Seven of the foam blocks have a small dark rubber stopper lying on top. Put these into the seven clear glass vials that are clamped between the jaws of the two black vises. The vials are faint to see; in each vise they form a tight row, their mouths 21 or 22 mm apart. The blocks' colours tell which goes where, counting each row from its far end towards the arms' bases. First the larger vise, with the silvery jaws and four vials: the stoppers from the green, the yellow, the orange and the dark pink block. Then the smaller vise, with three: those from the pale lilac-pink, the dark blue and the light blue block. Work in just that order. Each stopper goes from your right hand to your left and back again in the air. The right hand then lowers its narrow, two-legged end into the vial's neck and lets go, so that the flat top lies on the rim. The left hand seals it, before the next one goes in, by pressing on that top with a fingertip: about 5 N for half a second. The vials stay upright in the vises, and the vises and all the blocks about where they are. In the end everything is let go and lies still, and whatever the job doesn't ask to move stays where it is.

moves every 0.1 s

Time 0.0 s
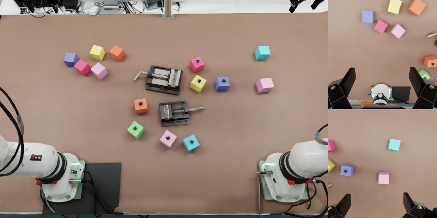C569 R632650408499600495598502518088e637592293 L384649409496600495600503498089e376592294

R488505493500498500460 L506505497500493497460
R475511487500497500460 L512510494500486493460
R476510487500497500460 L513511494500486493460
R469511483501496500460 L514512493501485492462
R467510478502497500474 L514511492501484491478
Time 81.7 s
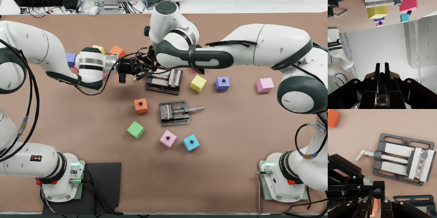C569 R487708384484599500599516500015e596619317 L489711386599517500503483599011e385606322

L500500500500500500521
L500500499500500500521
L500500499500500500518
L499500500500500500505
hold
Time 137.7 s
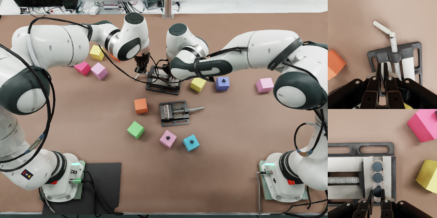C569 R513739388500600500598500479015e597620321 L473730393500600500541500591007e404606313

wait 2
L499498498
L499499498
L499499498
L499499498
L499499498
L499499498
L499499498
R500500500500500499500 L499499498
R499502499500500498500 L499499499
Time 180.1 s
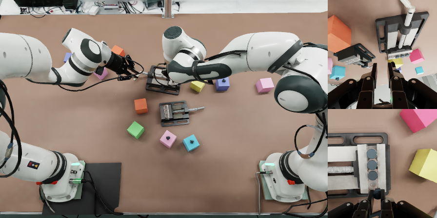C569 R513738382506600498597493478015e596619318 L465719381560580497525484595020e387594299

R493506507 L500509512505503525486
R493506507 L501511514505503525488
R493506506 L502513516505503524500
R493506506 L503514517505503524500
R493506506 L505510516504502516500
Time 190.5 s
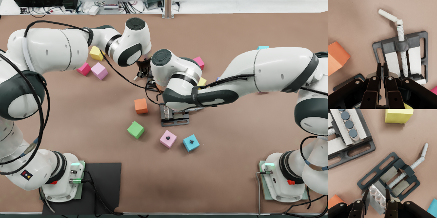C569 R506728349510600502582493444030e596607301 L478728386502600501543498590007e404604310

R499491455498511502500 L540505502499498502500
R499491454498512502500 L542505502499498503500
R499491449498513502500 L548504501499498503500
R500492458498510502500 L540503501498498503500
R500491456498510502500 L542505501498498503500
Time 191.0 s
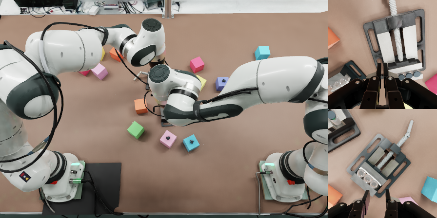C569 R504727335509600502574495433030e597605296 L492728385502600501543498590007e410609313

R500491455498512502500 L543506501499498503500
R499491450498514502500 L548506501499498503500
R500491458498511502500 L540506501499498503500
R499491456498510501500 L535516501499498503500
R499492455498511501500 L529527502499498503500
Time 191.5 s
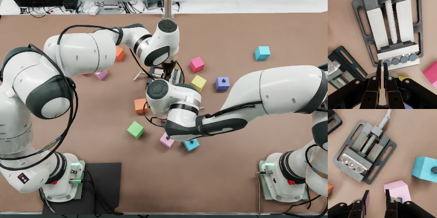C569 R502727321509600502565496424030e597603291 L506730384502600501543498590007e417615315

R498492451498513501500 L526534502499498503500
R499492459498510502500 L521530502499498503500
R501501467498509502500 L516522502499498502500
R502507475498507502500 L511514503500498502500
R503512480498507501500 L507508503
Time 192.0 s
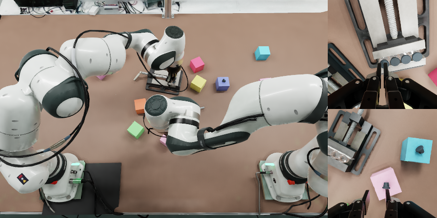C569 R500728309508600503556498417030e597602288 L511738384501600500544500590007e422622318

R502513483498505501500 L505505503
R500512485498504501500 L505504502
R499511488498504500500 L504505502500498502500
R498509490498503500500 L504505502500498502500
R497506493 L504507502500498502500
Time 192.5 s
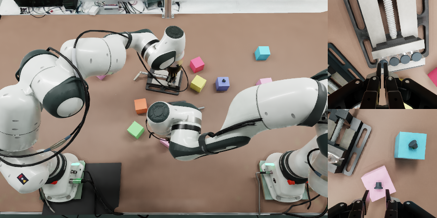C569 R502733305508600502552498414030e597602287 L511738384502600500544500590007e422622318

R496504495 L504508502500498502500
R496503497 L504509502500498502500
R496502497 L504509502
R496501497 L505508502
R497501497 L505508502
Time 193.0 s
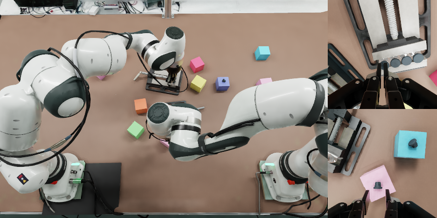C569 R502734304508600502551497414030e596602287 L511739384501600499544500590007e423623319

R497500497 L505507503
R497500498 L505507503
R497499499 L505507503
R497499499 L505507503
R497499500 L505507503
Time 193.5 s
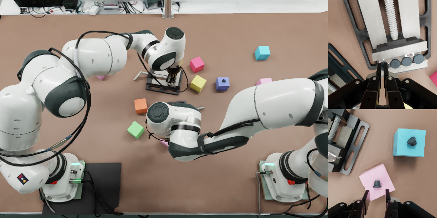C569 R501734304508600501551497414030e596603287 L511740384501600499543500590007e423623319

L505506502
L504505501
L501503501
L499502500
L498503500
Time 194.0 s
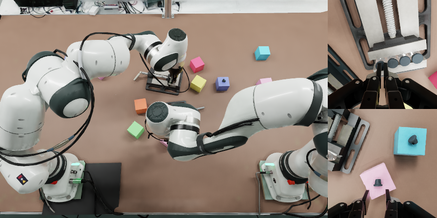C569 R500734304507600501550497414030e595603288 L512742385500600500542500591007e425625319

R502499500 L497503499
R502499500 L497502499
R502499500 L497502499
R502499500 L497502499
L497502499
L497502499
L497502499
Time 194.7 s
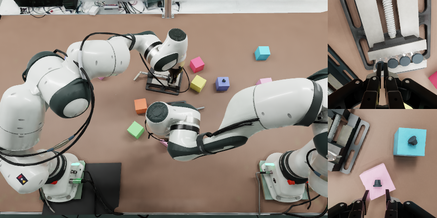C569 R501734304508600500551496414030e595603288 L512742385500600500542500591007e425625319

L497502499
L497502499
L497502499
L497502499
L497502499
L497502499
R500503500498500503500 L497502499
R499506500497500505500 L497502499
R499508501497500505500 L497502499
R500510502499500505500 L497502499
R502517501500501503500 L497496499
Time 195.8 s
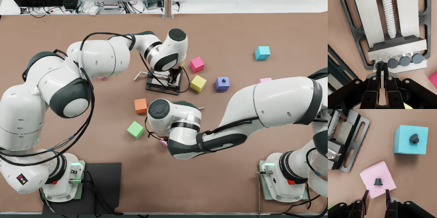C569 R500734304505600498551495414030e595603288 L512742385500600500542500591007e424625319

R502522499 L497490499
R501522499 L493476500500500500525
R500520500 L488462500500500500525
R500517501 L486449501500500499523
R500512502 L491451500501500498509
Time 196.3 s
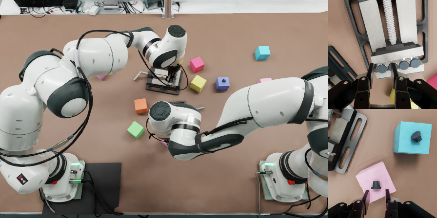C569 R500739303505600497551494414030e594604289 L509739386497600499541502591032e424624319

R500510503 L482455500501501497500
R500509503 L472463501501502497500
R500510503 L463468503500502497500
R500510503 L471473502500502496500
R500510503 L469473500500502495500
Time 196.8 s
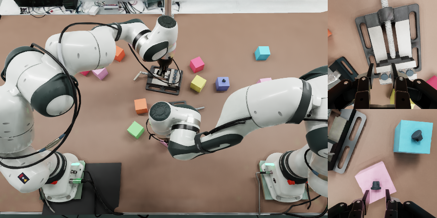C569 R500740303505600496551494414030e593605289 L497730389495600499540502591032e417616317

R500509503 L471473497500502495500
R500508504 L471473495501502494500
R501507504 L475473495501501494500
R502505504 L481473493501502492500
R502503503 L487475492501502491500
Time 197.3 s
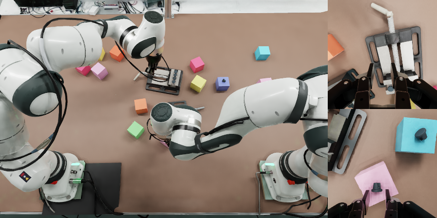C569 R500742304503600497551496414030e593605290 L484726390494600499541504591032e410610314

R501500502 L492476492501503491500
L495478492502502491500
L499479493502502491500
L501480493502502491500
L501480494501502491500
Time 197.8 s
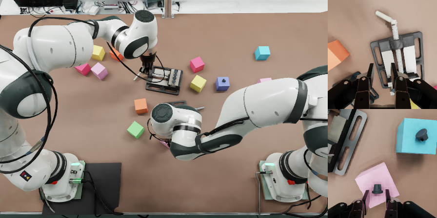C569 R500743304504600498551496414030e593605290 L479724389496600499542503591032e406606311

L501480495501502491500
L502480496501502491500
L505481496502502491500
L508482496502501492500
L510483496502501492500
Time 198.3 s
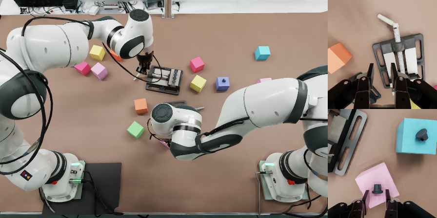C569 R500743304504600498551496414030e593605290 L476723389498600499543502590032e404604310

L511484496502501493500
L512484497502501493500
L512484497502501493500
L509485496501501494500
L505489496501501496500
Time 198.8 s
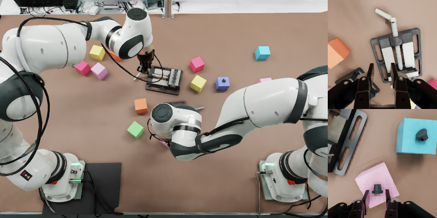C569 R500743304504600498551496414030e593605290 L479720388503600500544499590032e403603308

L501494498
hold
L500503501
L501504501
L502503502
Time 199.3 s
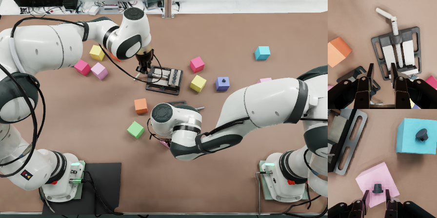C569 R500742304503600498551497414030e593605290 L478718387504600501544498590032e401601307

L503502502
L503502502
L503502502
L503502503
L502502503
L502501503
L502500503
L502499503
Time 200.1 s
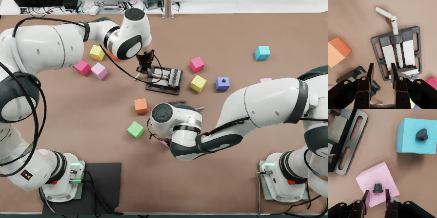C569 R500742304503600498551497414030e593605290 L479719387504600500544498590032e402602307

L501499502
hold
hold
hold
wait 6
R500500500500500500485 L497498498500504494500
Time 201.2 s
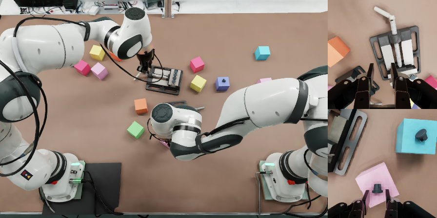C569 R500742304504600498551496414030e593605290 L479719388504600501544498590032e402602308

R500500500500500500485 L496496497500507487500
R500500500500500500486 L494495497502510481500
L489493496504511478500
R500486500500498501500 L485491493506511478500
R500472500500497502500 L484489490507511478500
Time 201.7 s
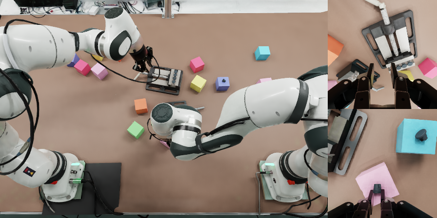C569 R500741304503600498551497414015e594605290 L480718389530596497553486583032e397600307

R498462510500492505500 L485489489508510480500
R497456520500487507500 L485490489508510482500
R499463523499487507500 L486492491508507486500
R500474530498486508500 L487493492508506488500
R499483534498485509500 L488493493508506488500
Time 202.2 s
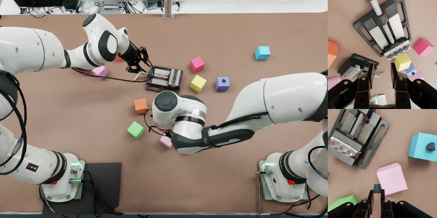C569 R498727312496600501562503421015e600600288 L478715388552586498557468575032e391597304

R497490535498485509500 L489494493508506488500
R494492538499484510500 L487494493508506487500
R492492540500484511500 L486494493508505487500
R490491538500485511500 L486494492507505488500
R489490540501485511500 L487493490507506488500
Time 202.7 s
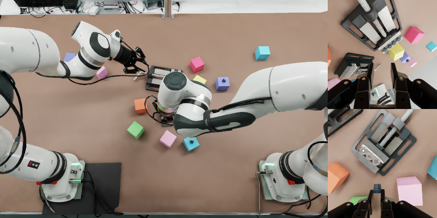C569 R497724328487599501574510434015e603600292 L476714388567574500555450567032e389596304

R487489541501484511500 L488491489507506487500
R486488540501485511500 L488491489507506487500
R484488542501484512500 L488492488507505487500
R483489544502484512500 L488492488507505487500
R482492543502485512500 L489492488507505488500
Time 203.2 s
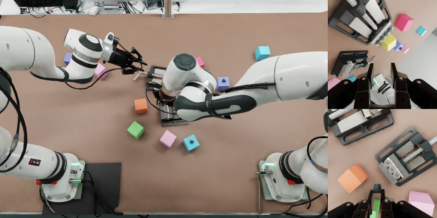C569 R496718343477597502584521450015e605600296 L475712387580560500549435558032e386596304

R481494545503485512500 L491493488507504487500
R479495547503485512500 L494494489508504486500
R478497546503485512500 L495497490507503487500
R477497548503485512500 L497500491507503487500
R476497550504485512500 L499503493507503487500
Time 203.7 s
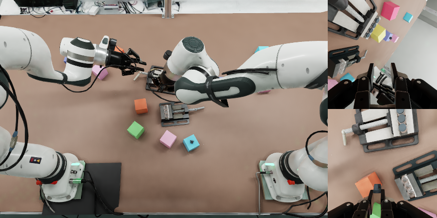C569 R493714358467594503589532468015e607602301 L476708386590544501538421549032e384597306

R476497549504486512500 L499505494507503487500
R477497548504487512500 L499507495507503487500
R478497545504488512500 L499508495506502488500
R479498541503489511500 L499508496505501489500
R480499536503491510500 L499507496504501491500
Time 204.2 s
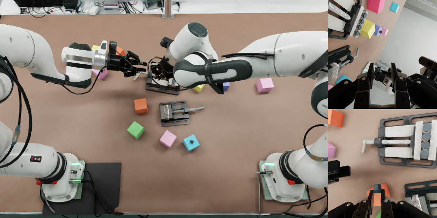C569 R490711373459591503590541484015e607605308 L477708385596528500525412539032e383599312

R482500529502493509500 L499506496503501494500
R484502520500496508500 L503506497502500495500
R486503514499497507500 L506506498502500496500
R488504510499498506500 L508506498501500496500
R489504509499499505500 L509507498501500497500
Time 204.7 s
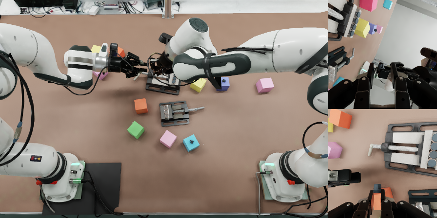C569 R489710376456590503589544489015e607607312 L479708385598521501519408536032e383601315

R490504509499499505500 L510508497501500497500
R490504510499500505500 L511508497
R491504510500500504500 L511508496501500498500
R494504507 L508508496
R496503503 L505507495
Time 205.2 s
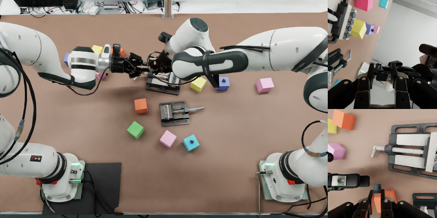C569 R487711379453588502587547488015e606609314 L482709386599517501516407533032e384603318

R498500500 L503507495
R500498499 L502506495
R501497498 L502506495
R502498498 L502506494
R503499498 L502506495
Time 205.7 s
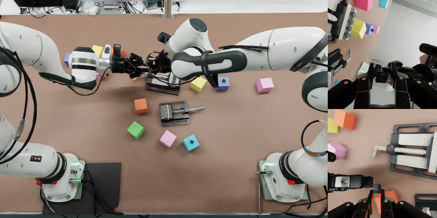C569 R485711379452588502587548489015e606610314 L483709385599517501515407534032e384604318

R503499499 L501506495
R503499499 L499504497
R503499499 L498503498
R503499499 L497502499
R503499499 L498501499
R503499499 L498501500
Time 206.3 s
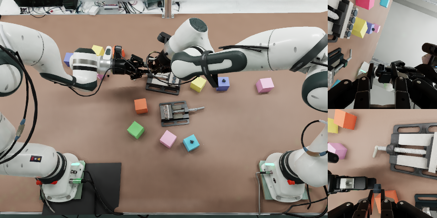C569 R485711379452588502587548489015e606610314 L483710384599517501515407534032e384604319

R503499499 L498500500
R503499499
R503499499
R503500499
R503500498
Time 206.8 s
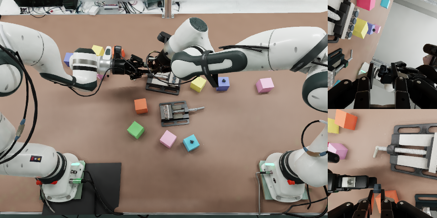C569 R485711379452588502587548489015e606609314 L483711385599517501516407534032e384604319

R503501498 L499498499
R503501498 L499498499
R502501499 L499498499
hold
hold
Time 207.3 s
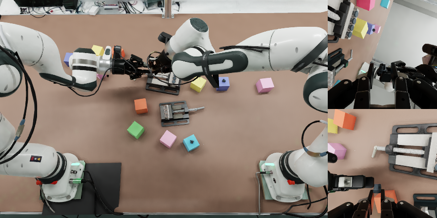C569 R486711379452588502587548489015e606609314 L483710385598517501516407534032e384604319

hold
hold
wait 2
L506501501
L510502501
L511502502501500500500
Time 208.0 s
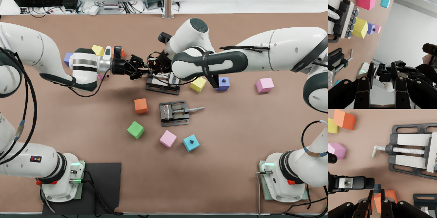C569 R486711379452588502587548489015e606609314 L483710384598518501516407534032e385603318

L512502503
L512502504
L512502505
L512502506
L512502507
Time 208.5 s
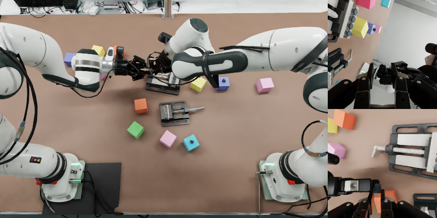C569 R486711379452588502587548489015e606609314 L486711383598518501517407534032e386603318

L511502507
L510503507
L509503507
L509503507
L508504507
L508504507
L508504507
L508504507
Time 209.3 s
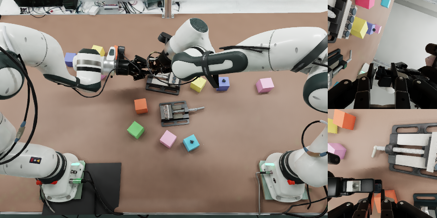C569 R486711379452588502587548489015e606609314 L488710383598519501517407533032e386604318

L507504506
L504504505
L501503504
L499501503
L498499501
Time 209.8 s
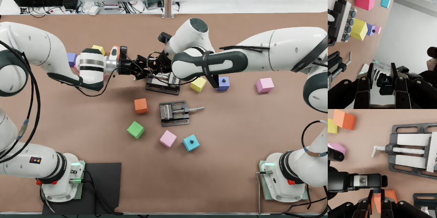C569 R486711379452588502587548489015e606609314 L490712385598518501516407533032e387606321

L498497500
L498497498
L498497498
L498498498
L498498497
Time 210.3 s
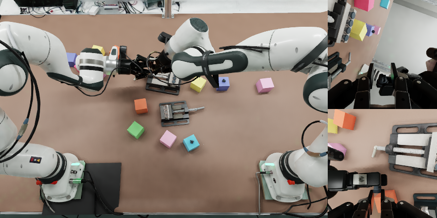C569 R486711379452588502587548489015e606609314 L489712385598517502516407533032e386606321

L499498497
L499498497
L499498497
L499498497
L499498497
L499498497
L499499497
L499499497
L499500498
hold
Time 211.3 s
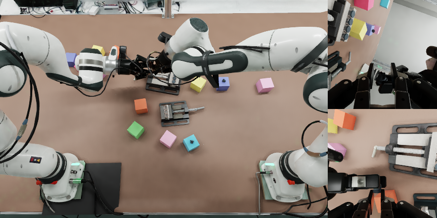C569 R486711379452588502587548489015e606609314 L489711385598518501516407533032e386605320

hold
hold
hold
L500500501499501500479
L500500501499501500479
L500500501499501500482
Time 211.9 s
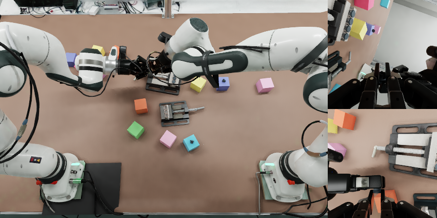C569 R486711379452588502587548489015e606609314 L489711385598518501516407533012e386605320

hold
hold
hold
hold
hold
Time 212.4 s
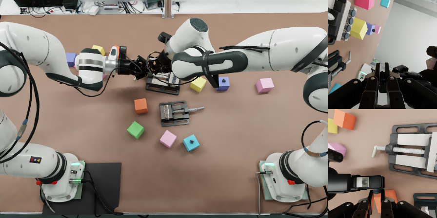C569 R486711379452588502587548489015e606609314 L489711384598518501516407533011e386605320

hold
hold
hold
hold
hold
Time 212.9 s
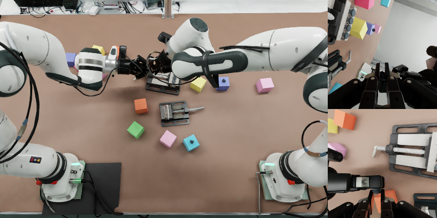C569 R486711379452588502587548489015e606609314 L489711385598518500517407533011e386605320

R500501500500499500515
R500501500500500500515
R500501500500500500514
hold
L501502499
